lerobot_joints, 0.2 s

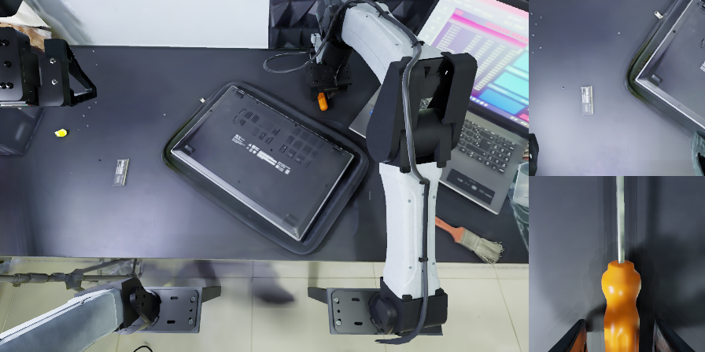R joints 10 146 130 -68 0 2, 512 -147 17, 12 1 -99, 13 -99 0, 42. L joints 13 77 98 -84 6 10, 274 277 303, 46 0 -89, 2 -100 2, 98. Camera 55 2 557, 38 0 -93, 1 -100 0
{"right_j1.pos": 9.6, "right_j2.pos": 146.2, "right_j3.pos": 130.5, "right_j4.pos": -67.7, "right_j5.pos": 0.5, "right_j6.pos": 2.1, "right_grip.pos": 43, "left_j1.pos": 13.3, "left_j2.pos": 77.3, "left_j3.pos": 98.0, "left_j4.pos": -84.3, "left_j5.pos": 6.1, "left_j6.pos": 10.3, "left_grip.pos": 100}

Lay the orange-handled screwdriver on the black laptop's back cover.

{"right_j1.pos": 9.5, "right_j2.pos": 146.7, "right_j3.pos": 131.7, "right_j4.pos": -68.6, "right_j5.pos": 0.3, "right_j6.pos": 2.1, "right_grip.pos": 40, "left_j1.pos": 13.3, "left_j2.pos": 77.3, "left_j3.pos": 98.0, "left_j4.pos": -84.3, "left_j5.pos": 6.1, "left_j6.pos": 10.3, "left_grip.pos": 100}
